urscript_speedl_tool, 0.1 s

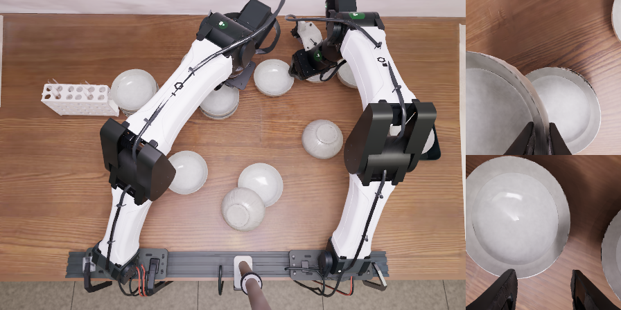R 181 684 437, -31 93 21, 88 19 44, 38. L -16 621 387, -13 92 38, 90 27 -34, 10. Camera 785, 1 96 28, 100 -1 0

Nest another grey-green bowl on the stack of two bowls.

speedl(in_tool([0.013, 0.045, 0.029, 0.02, 0.09, 0.41]), a=5) # right
rq_move(154) # right
speedl(in_tool([-0.031, 0.078, 0.012, 0.04, -0.03, 0.00]), a=5) # left
rq_move(255) # left
